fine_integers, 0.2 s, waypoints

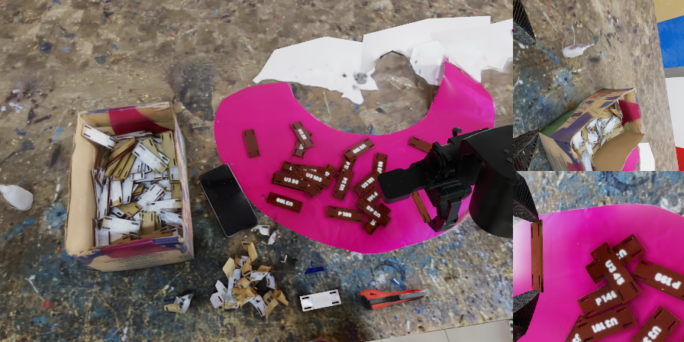R 364 -407 47, 0 -15 -99, 100 10 -1, 79. L 264 449 241, 75 -29 -59, -35 -94 2, 95. Camera 153 -17 757, 43 -6 -90, -14 -99 0
36389,-40687,4706,20386,22447,-1668,7874,26366,44917,24081,26160,-4586,13250,9460

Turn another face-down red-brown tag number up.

37241,-41158,5006,21995,22199,-224,6826,26365,44917,24081,26160,-4586,13250,9460
